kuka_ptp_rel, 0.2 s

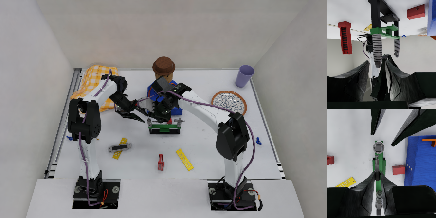R joints 43 112 102 -58 -21 -44, 292 23 139, -2 51 -86, 100 3 -1, 12. L joints -11 121 97 -81 43 -65, 310 101 132, -32 -63 -71, 87 -48 3, 35. Camera -139 -17 935, 53 2 -85, 1 -100 -2

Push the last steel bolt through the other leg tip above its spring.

R: GRIP(0.0)
L: PTP_REL {A1 -0.39, A2 -0.27, A3 -1.30, A4 1.51, A5 0.27, A6 -0.59}
L: GRIP(34.3)
